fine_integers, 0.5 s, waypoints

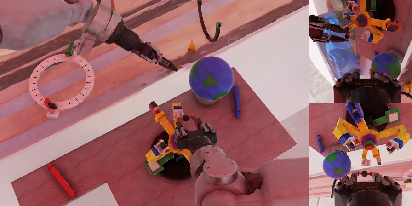R 451 11 119, 72 27 -63, -36 93 -1, 37. L 569 69 169, -3 -80 -60, 58 47 -66, 24. Camera 99 29 882, 45 8 -89, 18 -98 0
45100,1079,11914,-4209,22246,1879,3717,56897,6922,16874,8219,24785,-12533,2441

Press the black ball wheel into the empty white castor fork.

46644,2298,7771,-3529,22354,1805,0,56904,6921,16881,8222,24784,-12540,2492
